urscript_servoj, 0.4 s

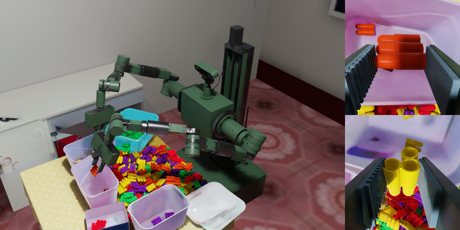R joints 25 89 3 -54 -79 -98 -52, 687 -120 206, 20 6 -98, -94 -28 -21, 28. L joints -32 94 36 -30 43 -78 145, 787 83 201, 36 -18 -91, 8 -97 23, 42. Torso joints 208. Base. Camera 1170 1266 1306, -46 -68 -56, -83 56 0
servoj([0.4395, 1.5513, 0.0526, -0.9342, -1.3728, -1.7089, -0.9117]) # right
rq_move(173) # right
servoj([-0.5671, 1.6440, 0.6281, -0.5165, 0.7471, -1.3610, 2.5301]) # left
rq_move(129) # left
set_torso([0.208])
set_base([0.000, 0.000, 0.0000])

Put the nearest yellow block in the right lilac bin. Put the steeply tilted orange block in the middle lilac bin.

servoj([0.4382, 1.5356, 0.0412, -0.9372, -1.3851, -1.6891, -0.8598]) # right
rq_move(214) # right
rq_move(170) # left
